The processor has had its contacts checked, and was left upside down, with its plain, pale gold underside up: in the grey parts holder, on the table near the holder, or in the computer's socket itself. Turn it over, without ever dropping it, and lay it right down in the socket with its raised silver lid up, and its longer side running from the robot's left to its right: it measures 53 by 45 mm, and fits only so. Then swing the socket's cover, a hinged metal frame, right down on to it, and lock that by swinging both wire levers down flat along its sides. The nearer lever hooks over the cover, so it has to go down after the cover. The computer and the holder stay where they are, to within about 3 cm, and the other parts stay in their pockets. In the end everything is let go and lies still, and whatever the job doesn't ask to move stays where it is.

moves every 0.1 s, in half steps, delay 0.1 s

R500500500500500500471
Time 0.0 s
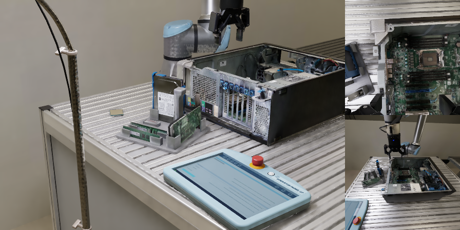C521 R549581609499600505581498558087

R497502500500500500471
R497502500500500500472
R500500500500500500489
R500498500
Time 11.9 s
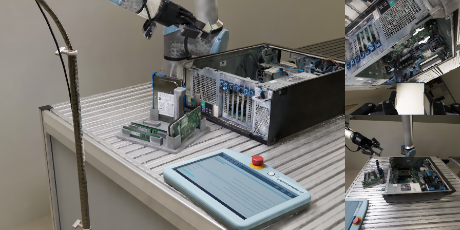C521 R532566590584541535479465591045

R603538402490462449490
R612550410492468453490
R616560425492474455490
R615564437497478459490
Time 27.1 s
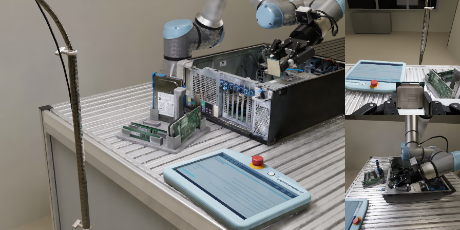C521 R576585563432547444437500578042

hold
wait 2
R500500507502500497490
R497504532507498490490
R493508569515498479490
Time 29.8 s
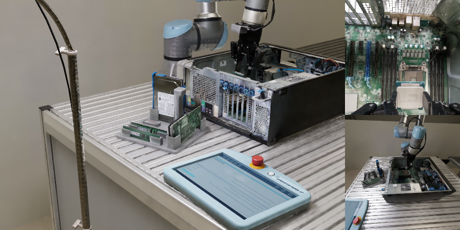C521 R564613633489599503436491576042

R474562516522504452490
R486542510513504460490
R492524504506504475490
R497510500501502488490
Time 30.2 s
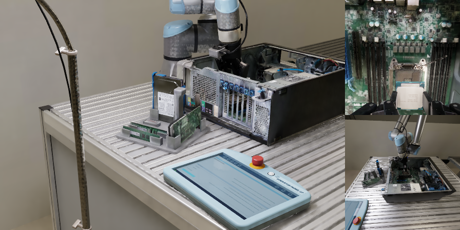C521 R559623636515598516436497577042

hold
hold
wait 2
R500506500
R501512498
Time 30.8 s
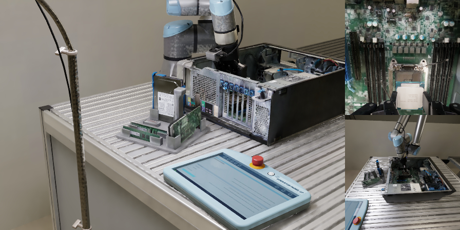C521 R559625636520597516437500577042

R501516498
R501516498
R498514499
R498512499
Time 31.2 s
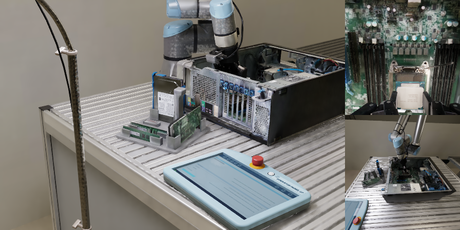C521 R559627636520597516436500577042

R500510500
R500510500
R500510500
R500508500
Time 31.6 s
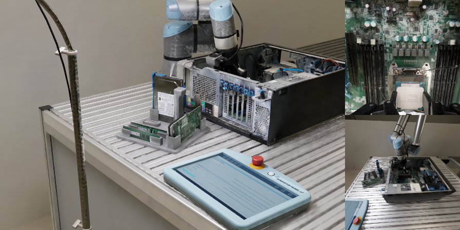C521 R559629636520597516436500577042

R500508500
R499508502
R499508502
R500506500
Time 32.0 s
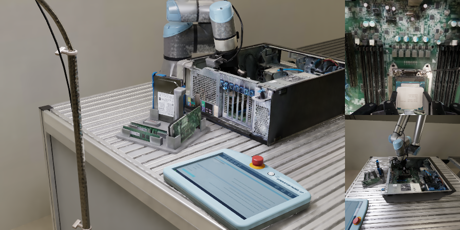C521 R559630636520597516436500577042

R500506500
R500506500
R500506500
R500506500
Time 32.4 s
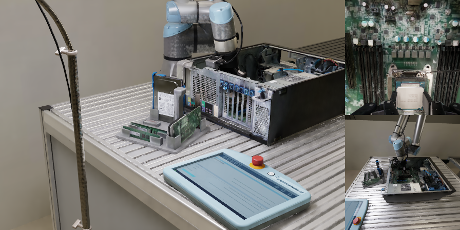C521 R559631636520597516436500577042

R500506500
R500506500
R500506500
R500506500
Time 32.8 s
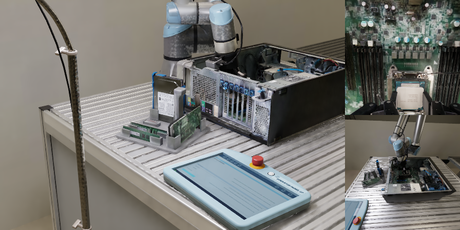C521 R559632636520597516436500577042

R499504502
hold
hold
hold
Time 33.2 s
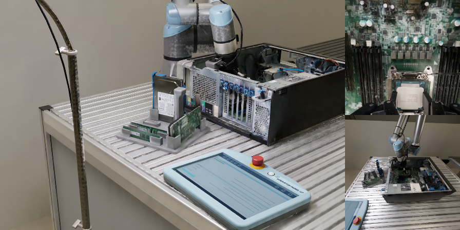C521 R559633636520597516436500577042

hold
R500500500500500500514
hold
hold
R502500497500500500495
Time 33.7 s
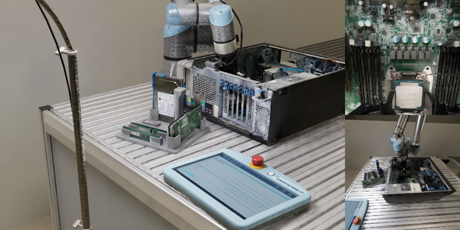C521 R558633636520597517436499577053

R503498495498500499490
R503498495498500499491
R501496498
R500494500
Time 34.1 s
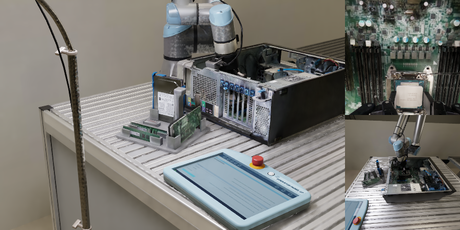C521 R559633636520597516436500577046

R500486500
R500480497
R500472497500500500465
R498468499500500500465
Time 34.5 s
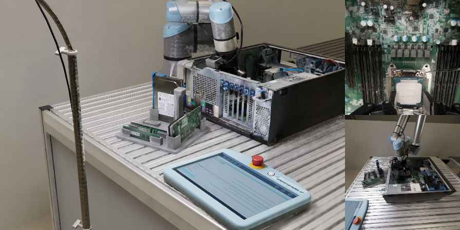C521 R559630636520597516436500577045

R500474500500500500467
R501476498500500500483
R501474498
R500474497
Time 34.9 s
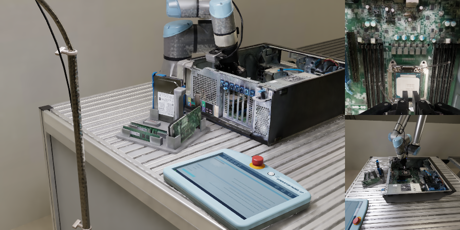C521 R559625636520597517436500577011

R500474500
R501472498
R501476498
R500488497
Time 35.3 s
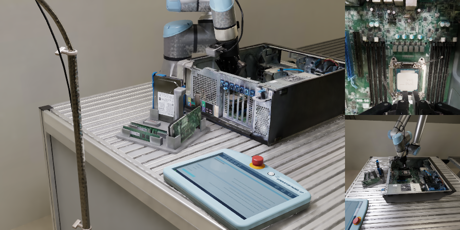C521 R559621636520597517436500577011

hold
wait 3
R526492516
R583476556
R629462598
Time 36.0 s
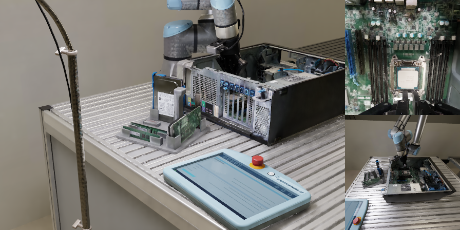C521 R562619638520597517437500577011

R616464599
R557480557
R514494515
hold
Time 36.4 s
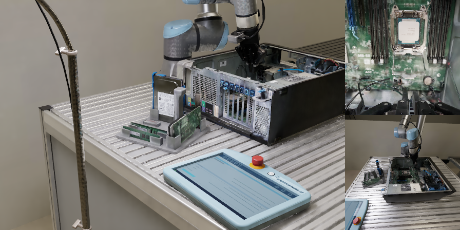C521 R578614651520597517436500577011

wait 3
R498512499
R495524497
R492534497
R494524498
